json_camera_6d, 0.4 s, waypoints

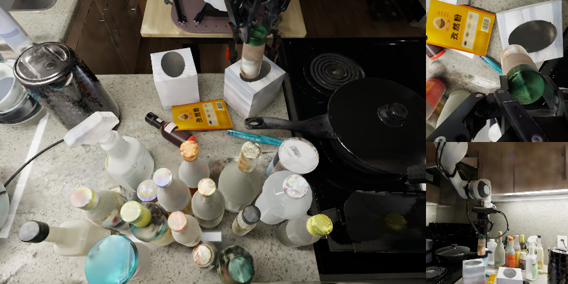R 86 -217 459, 4 49 87, 89 -42 20, 44. Camera 592, 0 -45 -90
{"arm": {"position": [0.086, -0.217, 0.459], "rotation": [-0.459, -0.768, 0.447, 0.888, -0.417, 0.196], "gripper": 0.044}}

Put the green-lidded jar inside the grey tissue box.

{"arm": {"position": [0.113, -0.248, 0.504], "rotation": [-0.645, -0.658, 0.388, 0.763, -0.580, 0.285], "gripper": 0.004}}
